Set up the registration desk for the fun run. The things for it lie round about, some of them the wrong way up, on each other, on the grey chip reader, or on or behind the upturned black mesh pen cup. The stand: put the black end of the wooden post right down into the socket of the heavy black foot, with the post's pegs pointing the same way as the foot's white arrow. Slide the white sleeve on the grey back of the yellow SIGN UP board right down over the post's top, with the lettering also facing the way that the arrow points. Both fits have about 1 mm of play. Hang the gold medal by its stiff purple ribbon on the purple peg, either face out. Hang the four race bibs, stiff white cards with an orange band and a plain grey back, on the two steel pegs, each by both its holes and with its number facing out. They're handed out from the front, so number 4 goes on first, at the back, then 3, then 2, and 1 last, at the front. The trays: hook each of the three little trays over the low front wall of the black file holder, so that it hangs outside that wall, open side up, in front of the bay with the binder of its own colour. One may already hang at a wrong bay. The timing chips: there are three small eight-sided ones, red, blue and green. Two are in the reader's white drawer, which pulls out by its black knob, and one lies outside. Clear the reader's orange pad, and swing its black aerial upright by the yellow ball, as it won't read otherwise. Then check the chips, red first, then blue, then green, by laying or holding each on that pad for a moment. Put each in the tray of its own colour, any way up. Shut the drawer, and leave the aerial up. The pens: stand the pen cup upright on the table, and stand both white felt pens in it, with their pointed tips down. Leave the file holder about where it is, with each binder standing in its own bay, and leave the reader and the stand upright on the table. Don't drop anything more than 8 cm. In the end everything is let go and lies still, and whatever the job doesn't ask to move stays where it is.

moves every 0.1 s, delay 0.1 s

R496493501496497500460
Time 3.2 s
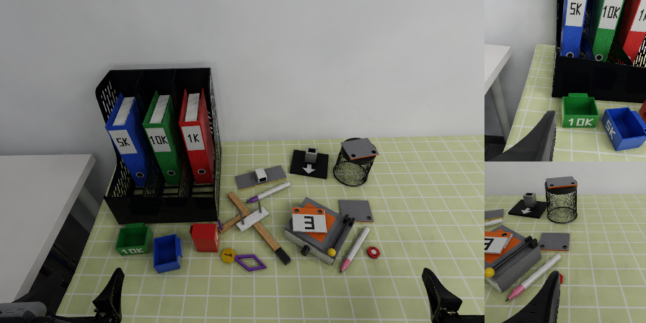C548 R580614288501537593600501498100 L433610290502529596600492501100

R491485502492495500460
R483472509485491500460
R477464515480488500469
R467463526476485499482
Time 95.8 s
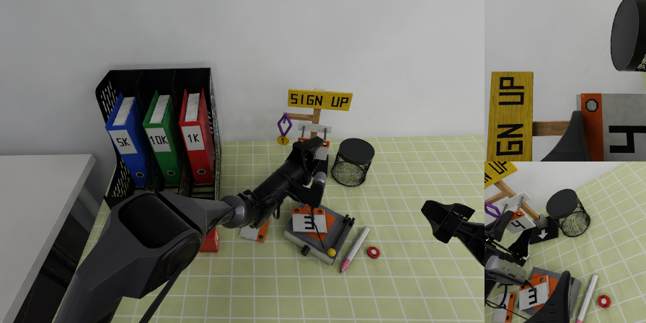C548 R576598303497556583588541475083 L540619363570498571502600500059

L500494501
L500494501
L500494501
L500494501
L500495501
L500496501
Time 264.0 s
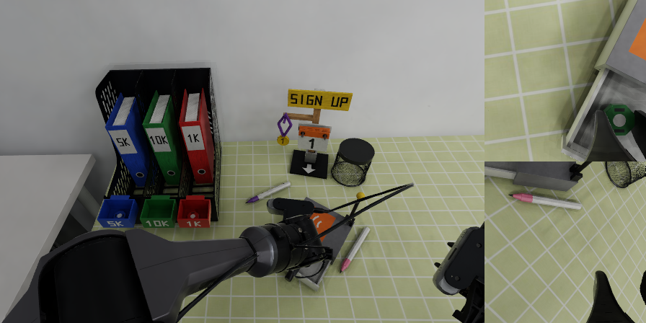C548 R576610293498577564560449562032 L520644312506594535598501481023

L512463510499510500500
L522469519499519501500
L527476528499525501500
L527485531500528502500
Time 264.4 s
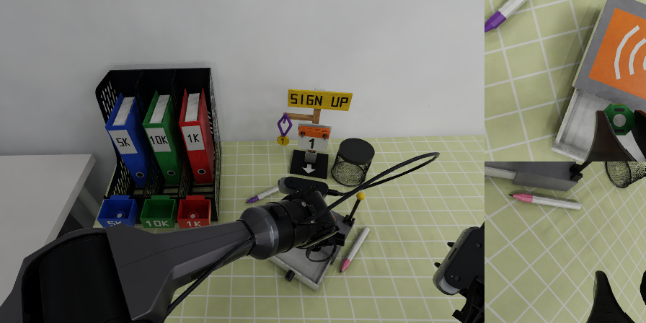C548 R576610293498577564560449562032 L526632316511593534595501468023

L524493529501528502500
L517505520501522501500
L512514514500516501500
L508519507500508500500
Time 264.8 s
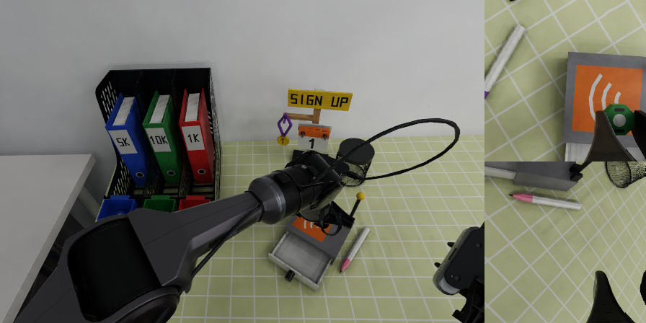C548 R576610293498577564560449562032 L533629324518593531582502443023

L506518504500504499500
L505514503
L503513501
L502516500
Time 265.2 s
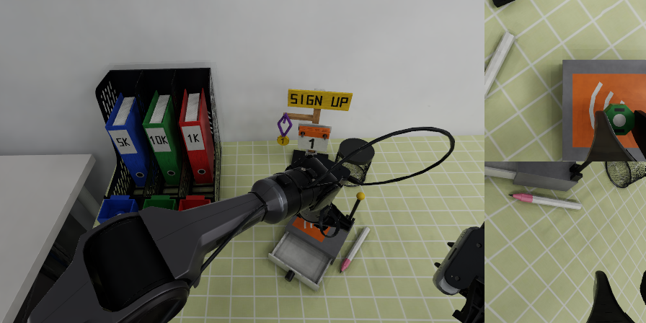C548 R576610293498577564560449562032 L534633325520593530579502439023

L502517500
L502516500
L501514500
L501510500
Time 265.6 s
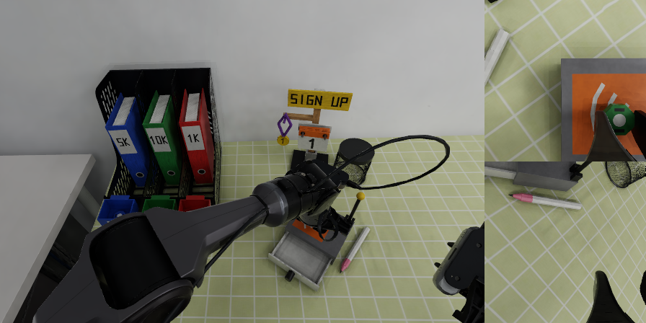C548 R576610293498577564560449562032 L534637325520593530579502439023

L501508500
L501507500
L501507500
L501507500
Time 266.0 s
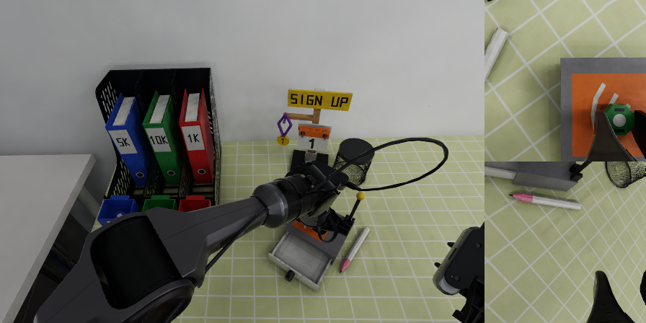C548 R576610293498577564560449562032 L534637325521593530579502439023

L501506500
L500503500
L500502500
L500502499
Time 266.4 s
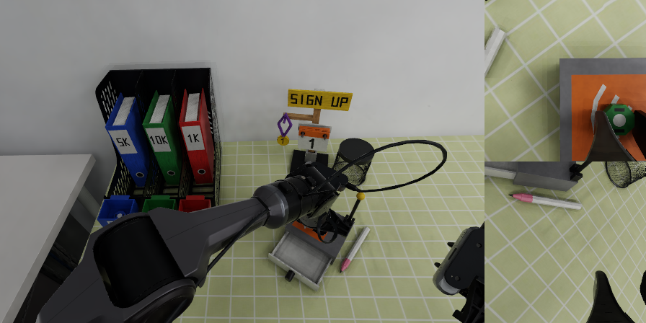C548 R576610293498577564560449562032 L535638325521593530579502439023

L500502500
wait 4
L499490500
L498478501
L487468504499498502500
L477459507499496502500
L457456511499492502500
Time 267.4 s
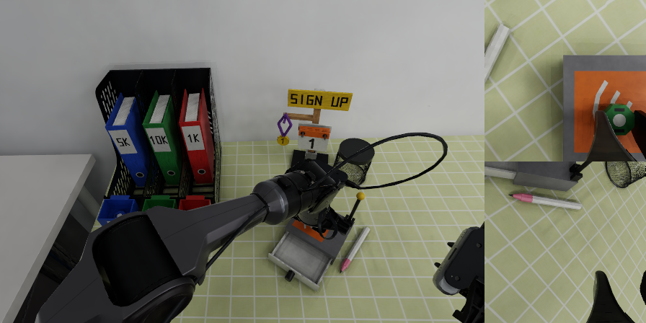C548 R576610293498577564560449562032 L532635325518594527580502440023

L442456514498489502500
L429461511497487503500
L423466506496486505500
L421470500495486505500
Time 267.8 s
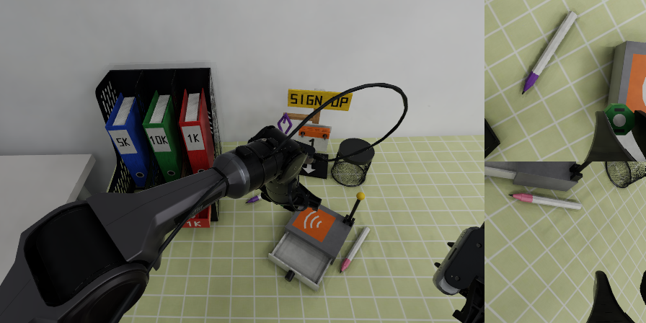C548 R576610293498577564560449562032 L514624330512596526587503450023

L421472497495486505500
L420477495495485504500
L420481493495484504500
L420487492494482503500
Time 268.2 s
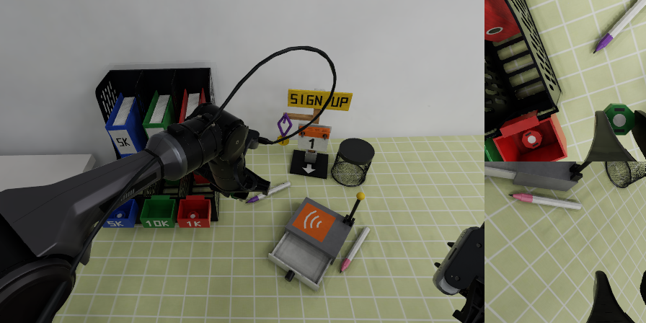C548 R576610293498577564560449562032 L489617331502598521594505466023

L419492492494481503500
L423496491494481502500
L429497489494482502500
L446500489495486501500
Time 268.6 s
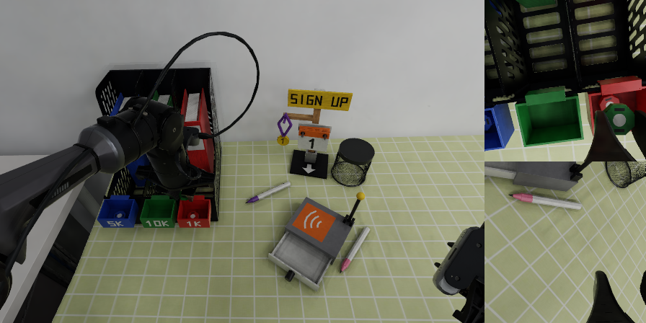C548 R576610293498577564560449562032 L463616330495599514599506488023

L461502489496490501500
L479504491497495501500
L490505494
L496501496
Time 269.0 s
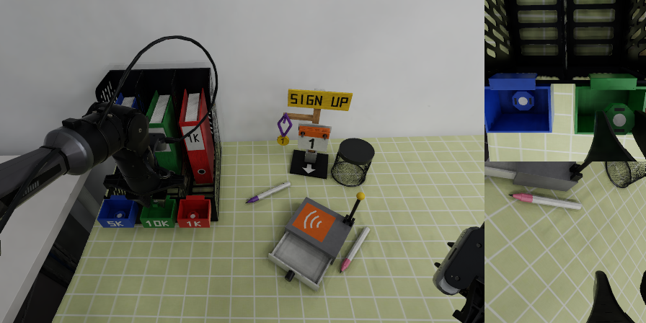C548 R576610293498577564560449562032 L450619328493599508600507499023

L499499498
L499497499
L499496500
L500496500
L500496500
L500496500
L500496500
L500497500
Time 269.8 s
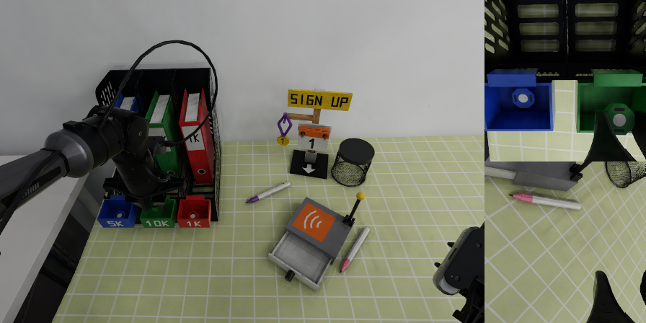C548 R576610293498577564560449562032 L450620327493599507600507499023

hold
hold
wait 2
L500503499
L501506499
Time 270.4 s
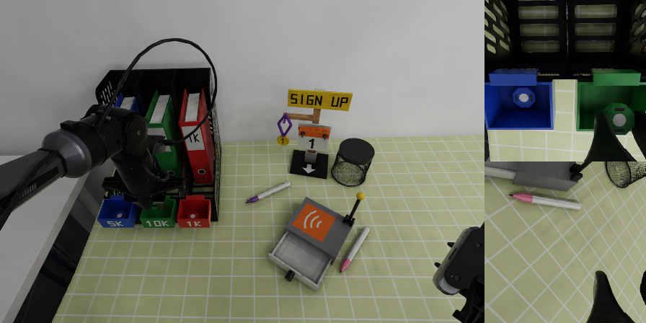C548 R576610293498577564560449562032 L450619327493599508600507499023

L500512500
L499517501
L498520501
L499522501
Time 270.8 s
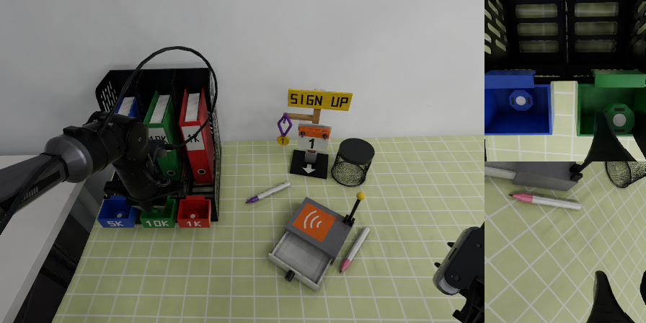C548 R576610293498577564560449562032 L450622326493599508600507499023

L499519501
L499516501
L499510501
L499507500
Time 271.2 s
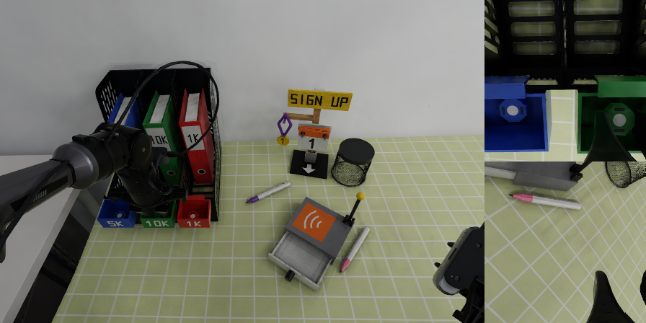C548 R576610293498577564560449562032 L450627326493599509600507498023

L499505500
L499505500
L499505500
L499505500
L499504500499499501514
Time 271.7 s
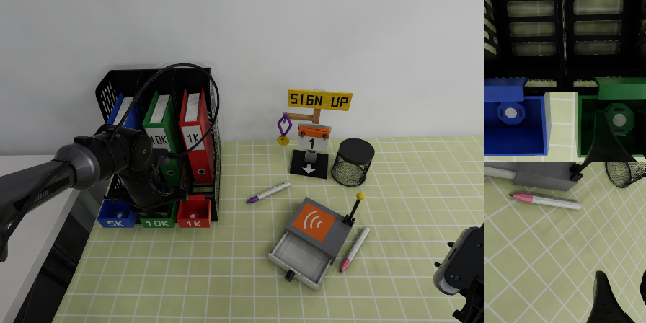C548 R576610293498577564560449562032 L450628326493599508600507498023

L499502500500499501509
hold
hold
hold
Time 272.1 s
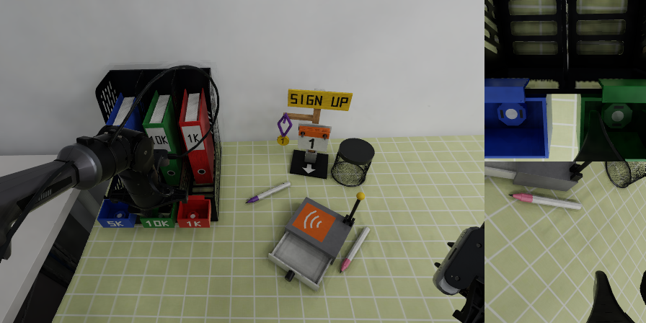C548 R576610293498577564560449562032 L449628327493599508600508499032

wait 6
L500488500
L500477501
L507468498502502501500
L514463495503504501500
L530475489506509502500
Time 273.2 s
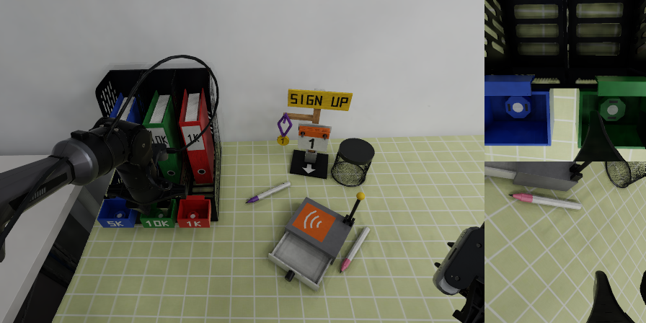C548 R576610293498577564560449562032 L450623327492599509600508499032

L542487485508512503500
L556500478511515503500
L564508474514518502500
L569514475515519498500
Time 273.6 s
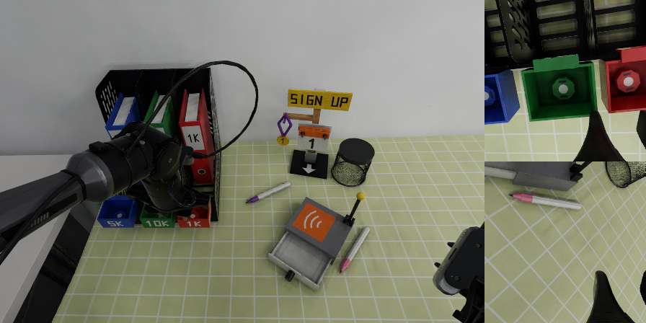C548 R576610293498577564560449562032 L464621321490598518598513485032

L572517477515520495500
L572521478512519492500
L572524477510519491500
L569528472507519491500
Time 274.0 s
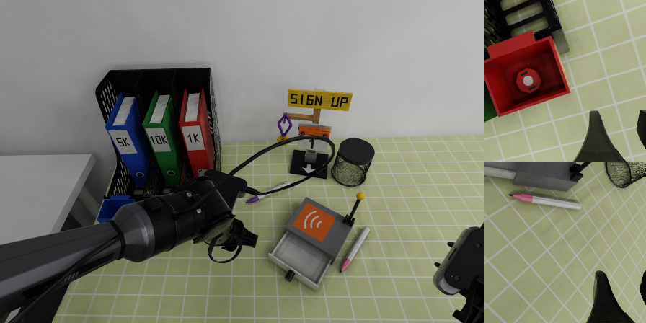C548 R576610293498577564560449562032 L487627312501594534593512465032

L567529467505519491500
L560527465502518491500
L554526464501516491500
L539524475500511493500
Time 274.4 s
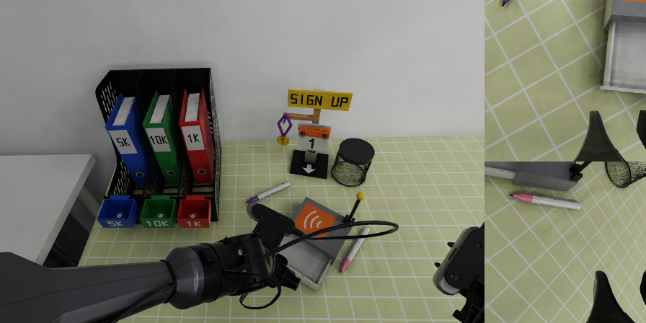C548 R576610293498577564560449562032 L508637301517591537584506446032

L527523487500507496500
L515519498500503498500
L508515503
L508507508
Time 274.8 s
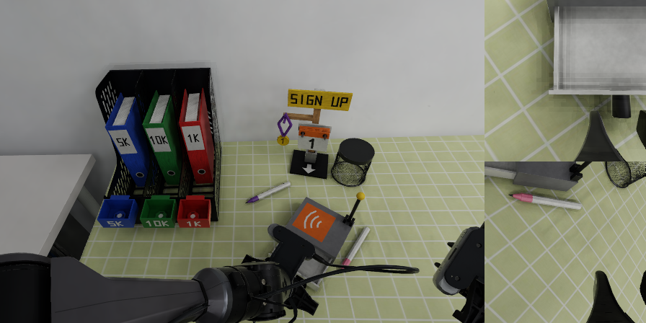C548 R576610293498577564560449562032 L516645296524591535580502440032

L510502512
L516497519
L520495525
L522495528
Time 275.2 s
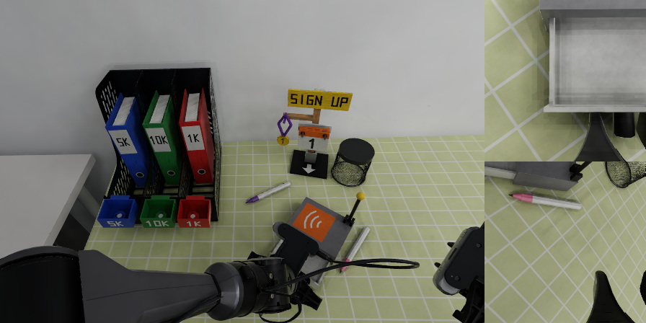C548 R576610293498577564560449562032 L519647300524591535579502439032

L522495529
L519495526
L517495522
L512495516
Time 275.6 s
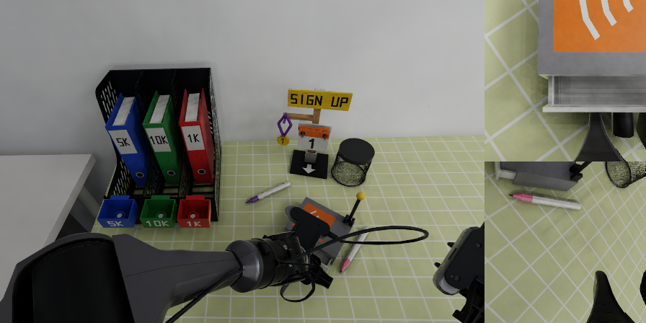C548 R576610293498577564560449562032 L526647308524591535579502439032

L509496512
L506496508
L504496505
L503496504
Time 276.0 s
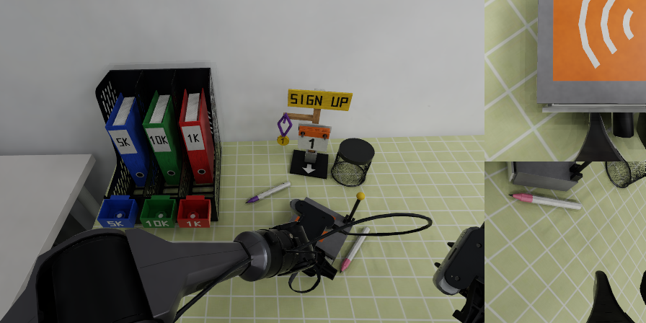C548 R576610293498577564560449562032 L527647311524591535579502439032

L503496503
L503496503
L503496503
L503496503
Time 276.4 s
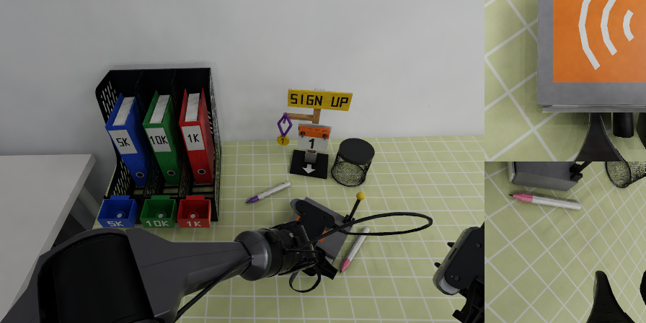C548 R576610293498577564560449562032 L528646311524591534579502439032

L502497502
L501498501
L501498501
hold
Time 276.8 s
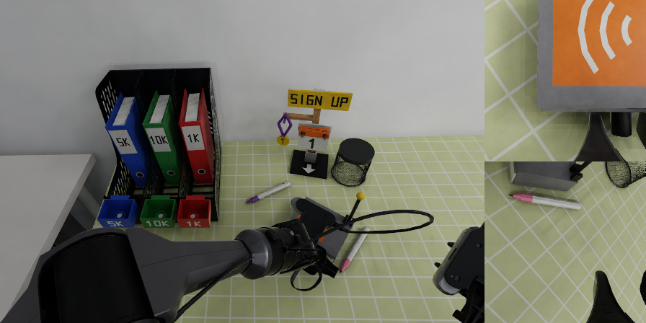C548 R576610293498577564560449562032 L528646311524591534580502439032

L501499501
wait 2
R500496490502501502540 L499488498
R499492480504502504540 L497476494
R501491470506505508540 L485461500502497498500
R503492466506507510534 L472453505502494497500
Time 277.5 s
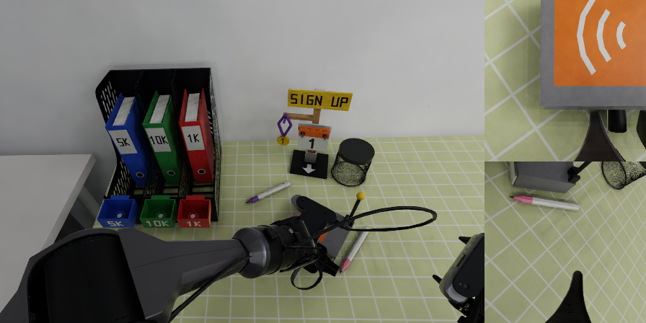C548 R576608289497573568562448559072 L528642311525590535580502439032

R506496482507511511521 L453453513502490496500
R507499499507514512507 L439458517502487496500
R508501525508519515500 L431462516502486495500
R509500544511521516500 L429463514503485495500
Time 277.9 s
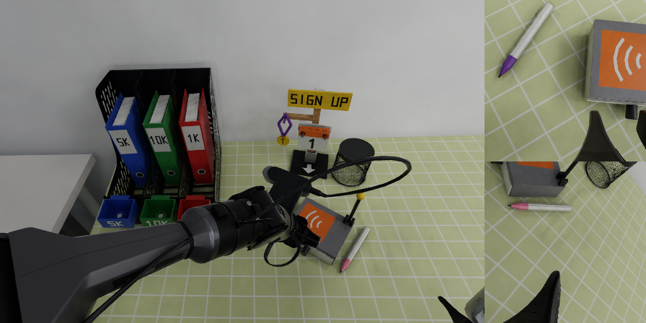C548 R578606285498567574573450547099 L515624318528586543586498449032

R511503555513521518500 L428466508504485494500
R513507558513520518500 L427467504505484494500
R515511553513519519500 L426471498506484494500
R516514549513517520500 L425473494507484493500
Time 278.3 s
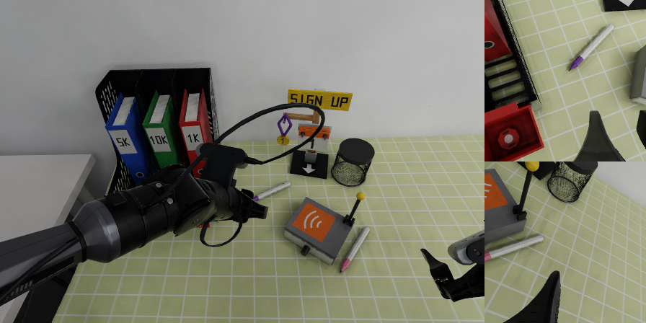C548 R582608301504557582590461522099 L491610323525581553593494465032

R514515546513514522500 L425477487507483493500
R512514546512512525500 L425480482508482493500
R501510552511505523500 L426486475509481494500
R492507559509499521500 L427490470510481495500
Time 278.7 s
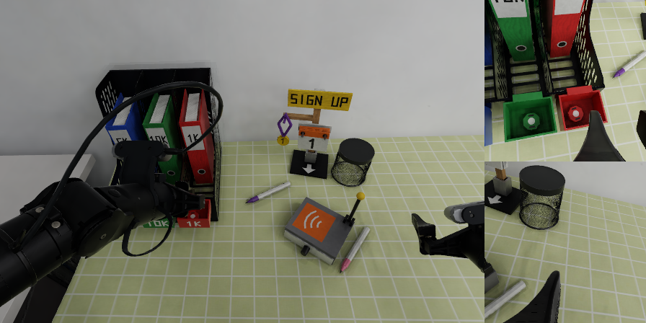C548 R587614316506549587598482503099 L466600320519573566598488484032

R481501569507494514500 L431497465510481495500
R471499575505490509500 L436501463511481496500
R461502572504487505500 L452507467509484497500
R455508567502486503500 L465510473506487497500
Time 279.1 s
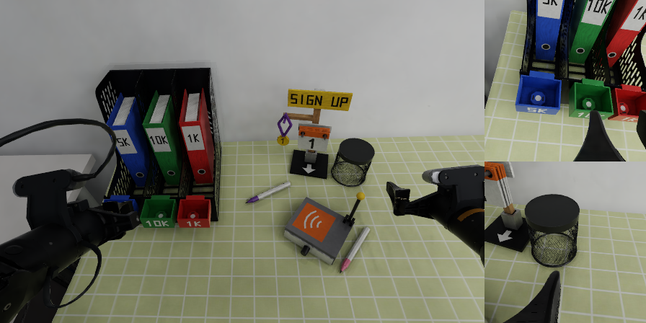C548 R580618341493545589599497510099 L440597309505561579598483507032

R460510552502488503500 L478510482504492498500
R466509539501491502500 L485509487503494499500
R475506525501494502500 L493507492
R482505517501496501500 L498507495
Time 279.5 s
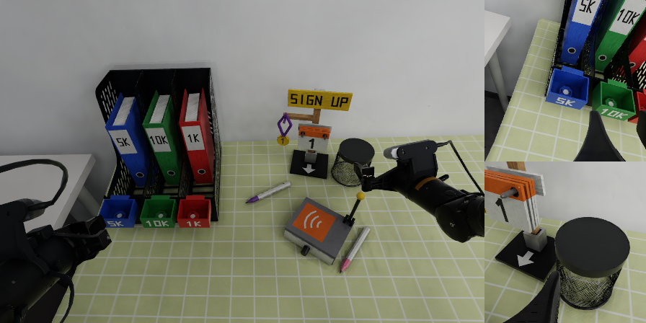C548 R571621354483544588598498520099 L434597305500557582597481514032

R488503510 L500507497
R493500506 L500507498
R495498504 L500507498
R496498504 L501507498
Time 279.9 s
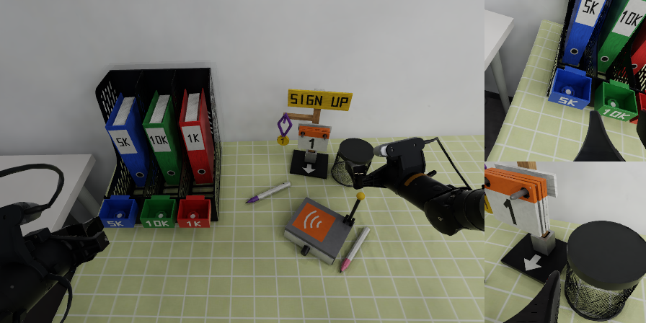C548 R568622357481544588597499522099 L433597304499556583597480515032

R496498504 L501505498
R496498503 L501503499
R497499502
R499499502
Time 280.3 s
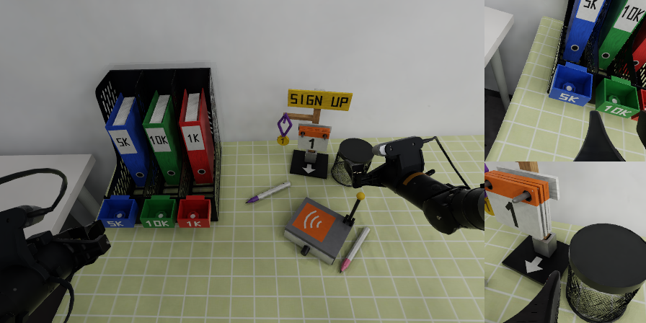C548 R567622358480543588597499523099 L434598304499557582597480515032

hold
hold
hold
hold
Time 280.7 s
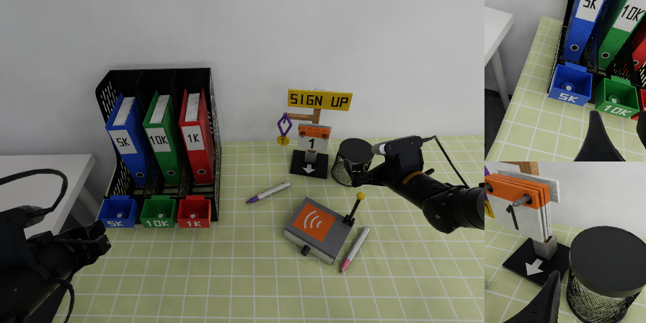C548 R567622358480543588597499523099 L434598304499557582597480515032

hold
R499503505
R498505510
R495508518
R494510524
R495510522
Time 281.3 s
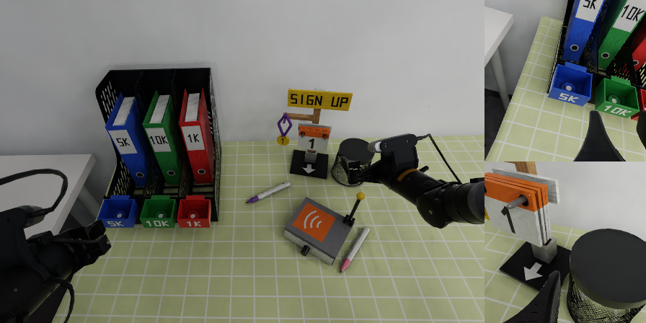C548 R566624363480543588597500523099 L434598304499557582597480515032

R496509518
R497507512
R498505509
R500504504
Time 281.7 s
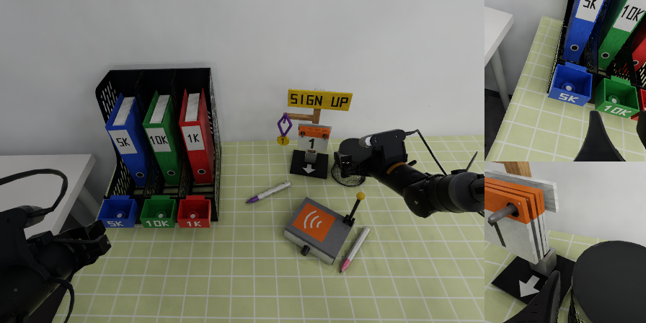C548 R564626368479542588597500523099 L434598304499557582597480515032

R501503501
R501503499
R501502499
R501502499
R501502499
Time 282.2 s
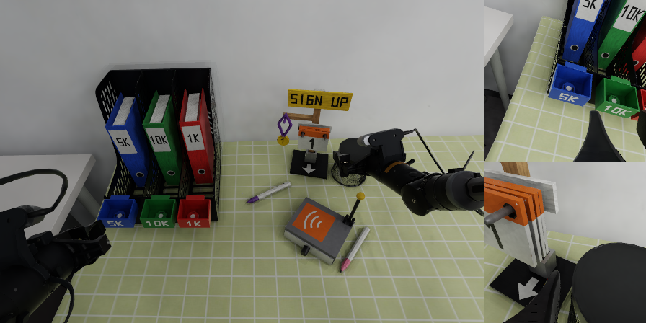C548 R564627369480543588597500523099 L434598304499557582597480515032

hold
hold
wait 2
R500500500500500500493
R500500500500500500493
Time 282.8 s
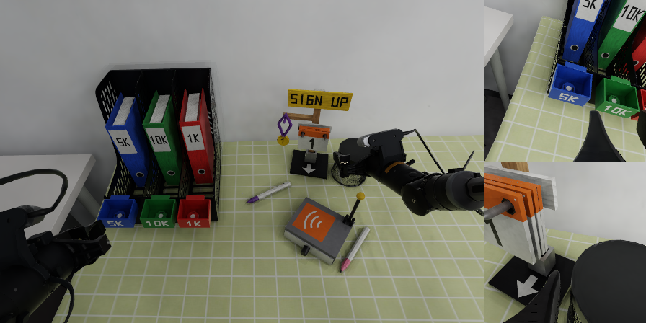C548 R564627369480543588597499523098 L434598304499557582597480515032

R500500500500500500486
R500500500500500500486
R500500500500500500486
R500500500500500500488
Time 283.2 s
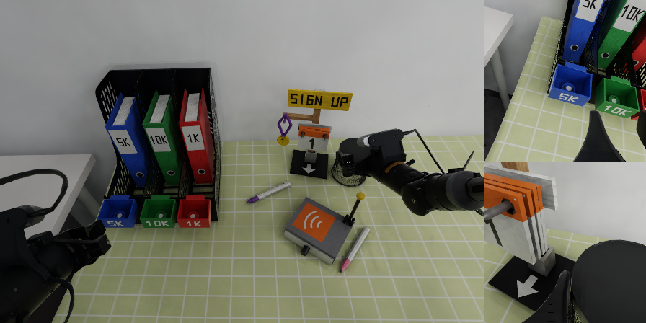C548 R564627369480543588597499523084 L434598304499557582597480515032

R500500500500500500493
R500500500500500500493
R500500500500500500493
hold
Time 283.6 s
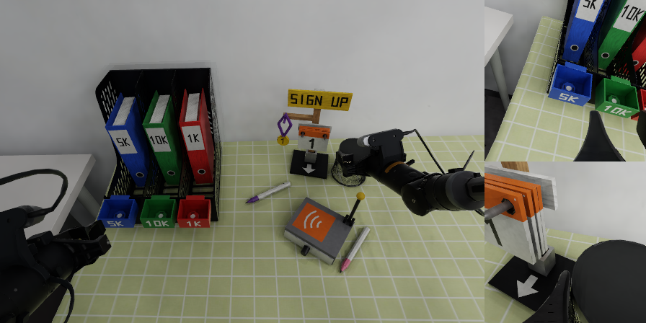C548 R564627369480543588597499523084 L434598304499557582597480515032

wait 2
R500487500 L512500505502506499494
R499474500 L525499510504512499494
R509461494498504501490 L548499516509522499500
R518450489498508502490 L564499520512528498500
R532451472494516504490 L577497516516531497500
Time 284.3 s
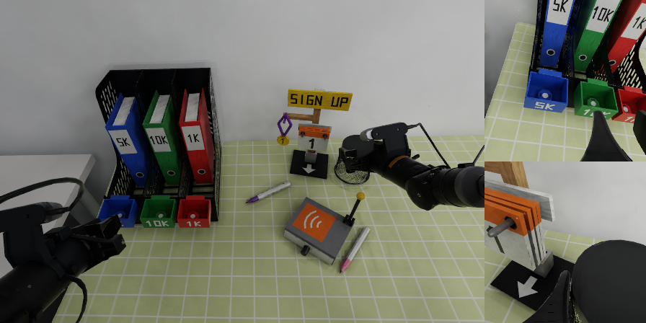C548 R566621367482546587598499520084 L444598307513551585598479498026

R542457457490521506490 L582494510519532496500
R544469438485524510490 L581493500521531495500
R539478427482524513490 L578492492523528495500
R524487419481520517490 L564492488522521495500
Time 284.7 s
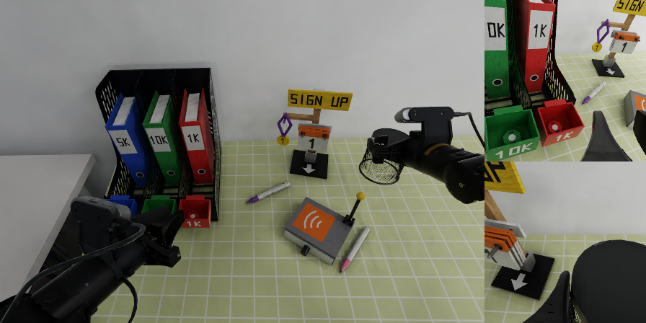C548 R576607353497555583600506499084 L471597308548533581588479457026

R513492415481517520490 L552492486521516496500
R495500417481513526490 L538494496516510497500
R481506420481510530490 L529498506511505499500
R468509435483508535490 L520499512505502499500
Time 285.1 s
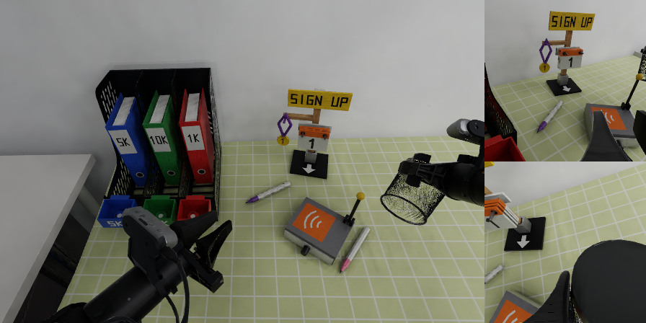C548 R578603323494573569592530475084 L490597305565515575576487436026

R460509448485507538490 L515498514503500499500
R457503468489508541490 L508497511
R457498480491508542490 L504498507
R457489494493508543490 L501498504
